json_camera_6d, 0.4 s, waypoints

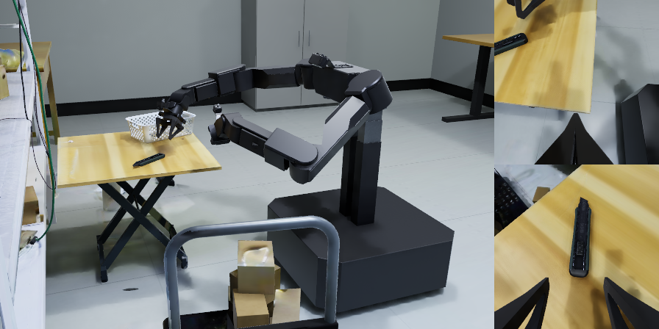R -331 -115 2068, -32 89 -32, -87 -14 47, 58. L -111 -83 1908, -33 38 86, 90 -14 41, 0. Camera 1200, 0 -94 -34
{"right": {"position": [-0.331, -0.115, 2.068], "rotation": [-0.376, -0.425, -0.824, -0.870, -0.145, 0.472], "gripper": 0.058}, "left": {"position": [-0.111, -0.083, 1.908], "rotation": [-0.274, -0.915, 0.296, 0.903, -0.139, 0.407], "gripper": 0.000}}

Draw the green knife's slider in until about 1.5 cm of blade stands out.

{"right": {"position": [-0.336, -0.135, 2.066], "rotation": [-0.363, -0.453, -0.814, -0.865, -0.161, 0.476], "gripper": 0.058}, "left": {"position": [-0.111, -0.083, 1.908], "rotation": [-0.274, -0.915, 0.298, 0.903, -0.138, 0.407], "gripper": 0.000}}
